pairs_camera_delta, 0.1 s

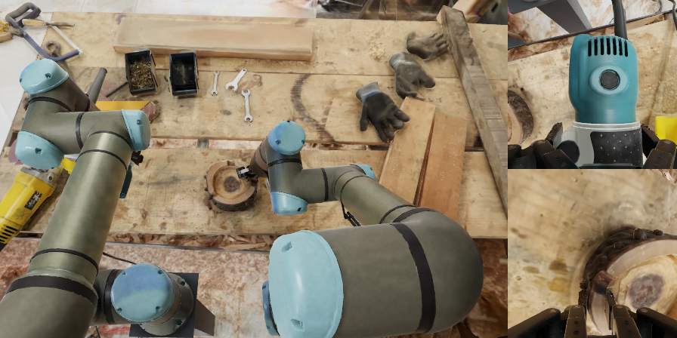R -3 19 1044, -25 28 93, -92 23 -32, 22. L -337 -27 925, 17 46 87, -96 -13 25, 81. Camera 991, 0 -46 -89

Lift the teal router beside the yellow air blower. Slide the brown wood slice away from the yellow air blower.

R: position x=+0 y=+0 z=+0 grip=-22 | L: position x=+1 y=-4 z=-3 rotation rx=-0.2 ry=-0.2 rz=-0.3 grip=-40
